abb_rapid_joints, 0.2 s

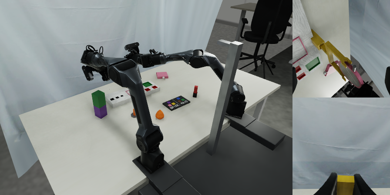R joints 16 135 -117 -80 43 92, 562 41 235, 97 -2 -26, -2 -100 0, 16. L joints 4 113 -97 -52 58 -45, 505 206 223, 52 -60 -61, 75 -3 66, 95. Camera -481 634 722, 69 -48 -54, -58 -82 0
T_ROB_R: MoveAbsJ [16.3,135.1,-117.4,-80.4,43.4,92.4], vmax, fine, tool0;
T_ROB_R: g_MoveTo 15.9;
T_ROB_L: MoveAbsJ [3.6,113.4,-96.9,-51.9,58.0,-45.3], vmax, fine, tool0;
T_ROB_L: g_MoveTo 95.1;

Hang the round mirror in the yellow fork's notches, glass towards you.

T_ROB_R: MoveAbsJ [16.5,135.0,-117.3,-80.3,43.5,92.3], vmax, fine, tool0;
T_ROB_R: g_MoveTo 0.0;
T_ROB_L: g_MoveTo 96.0;
